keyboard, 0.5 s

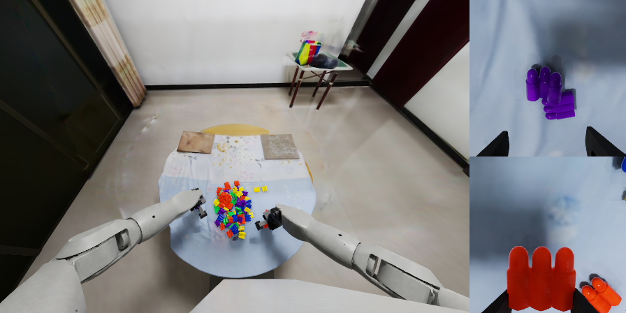R 207 986 225, -8 100 0, -39 -3 92, 40. L -248 963 334, -20 97 14, -82 -9 -57, 52. Base. Camera 1059, 0 80 60, 100 0 0

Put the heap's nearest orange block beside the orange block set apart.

R> d45 f1 w18 i2 l2 x5
